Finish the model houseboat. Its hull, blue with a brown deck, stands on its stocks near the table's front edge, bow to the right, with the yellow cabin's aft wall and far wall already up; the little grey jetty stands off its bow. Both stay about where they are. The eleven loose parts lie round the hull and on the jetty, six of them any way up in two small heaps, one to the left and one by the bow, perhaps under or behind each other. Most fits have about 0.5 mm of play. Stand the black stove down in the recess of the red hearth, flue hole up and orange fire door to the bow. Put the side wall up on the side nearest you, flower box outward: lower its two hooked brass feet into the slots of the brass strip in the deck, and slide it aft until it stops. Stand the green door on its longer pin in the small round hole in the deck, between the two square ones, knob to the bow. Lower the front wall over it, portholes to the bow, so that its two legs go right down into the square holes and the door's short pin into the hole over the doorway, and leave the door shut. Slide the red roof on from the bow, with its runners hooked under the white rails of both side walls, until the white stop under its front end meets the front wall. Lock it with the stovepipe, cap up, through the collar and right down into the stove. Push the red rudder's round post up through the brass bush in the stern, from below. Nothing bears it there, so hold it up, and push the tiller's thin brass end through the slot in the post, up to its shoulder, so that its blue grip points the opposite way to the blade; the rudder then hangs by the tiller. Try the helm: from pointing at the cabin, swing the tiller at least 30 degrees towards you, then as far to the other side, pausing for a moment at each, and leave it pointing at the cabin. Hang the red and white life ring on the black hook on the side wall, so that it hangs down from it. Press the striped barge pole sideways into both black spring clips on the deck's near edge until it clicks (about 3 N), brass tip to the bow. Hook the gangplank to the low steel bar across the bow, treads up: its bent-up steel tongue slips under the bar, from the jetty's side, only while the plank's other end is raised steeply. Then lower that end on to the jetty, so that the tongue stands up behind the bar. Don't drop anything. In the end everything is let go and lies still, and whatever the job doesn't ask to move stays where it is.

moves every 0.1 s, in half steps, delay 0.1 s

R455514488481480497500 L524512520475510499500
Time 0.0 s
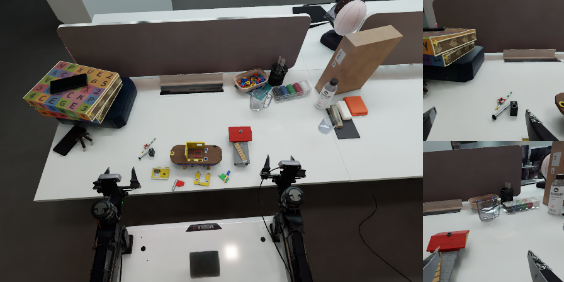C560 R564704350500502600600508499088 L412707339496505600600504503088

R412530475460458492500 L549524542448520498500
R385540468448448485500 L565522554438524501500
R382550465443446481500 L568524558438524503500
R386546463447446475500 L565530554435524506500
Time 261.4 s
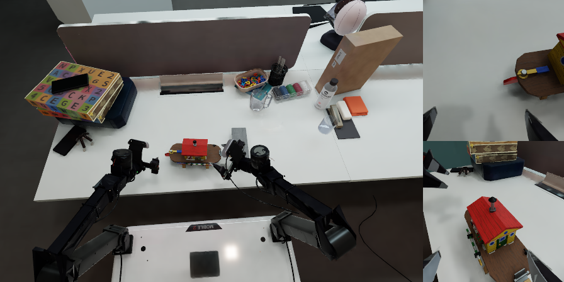C560 R502706353416529546548500588087 L432714355518565574597501475087

L495506495
L501506496
L501504496
L501504498
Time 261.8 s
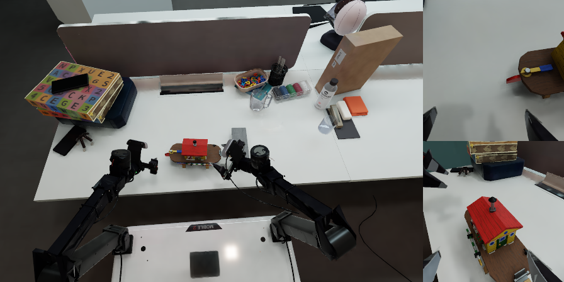C560 R502706353416529546548500588087 L431715355518565574597501476087

L501504498
L501504498
hold
hold
hold
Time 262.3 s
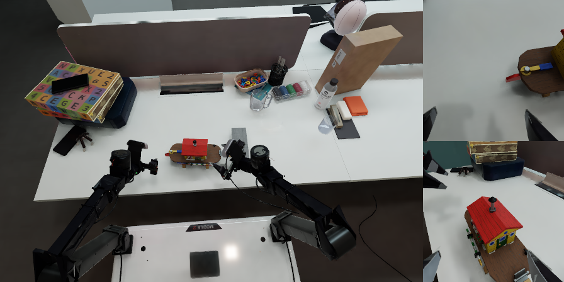C560 R502706353416529546548500588087 L431715354518565573597501475087

hold
hold
hold
hold
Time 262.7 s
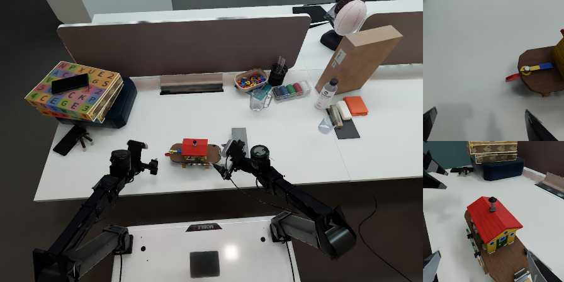C560 R502706353416529546548500588087 L431715354518565573597501475087

hold
hold
hold
hold
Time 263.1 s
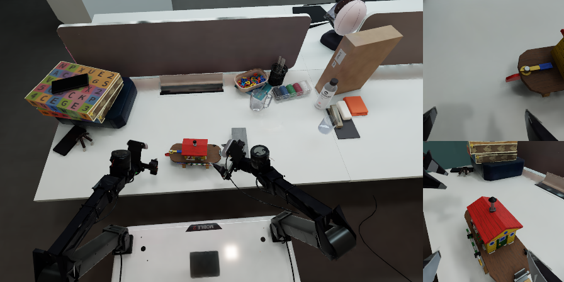C560 R502706353416529546548500588087 L431715354518565573597501475087

hold
hold
hold
hold
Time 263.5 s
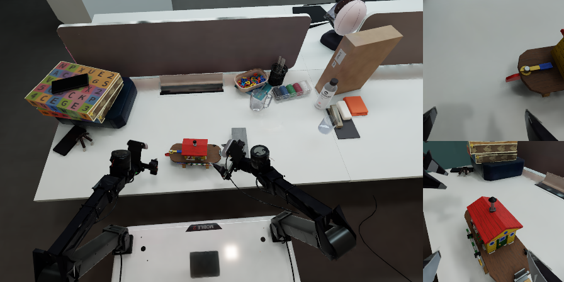C560 R502706353416529546548500588087 L431715354518565573597501475087

done
